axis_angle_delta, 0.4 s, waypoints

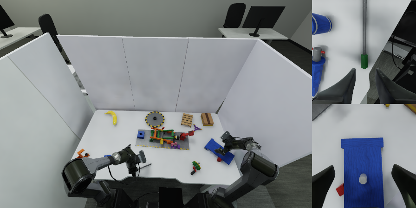R 323 -416 82, 32 32 -89, 71 -70 0, 99. L 147 183 65, -2 3 -100, -91 -41 0, 33. Camera -95 19 944, 68 4 -73, 5 -100 0

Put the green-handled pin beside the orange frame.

right gripper: 9.9
left position: 0.2 0.1 -3.1; rotation: -0.11 0.09 0.99 0.7; gripper: 3.2
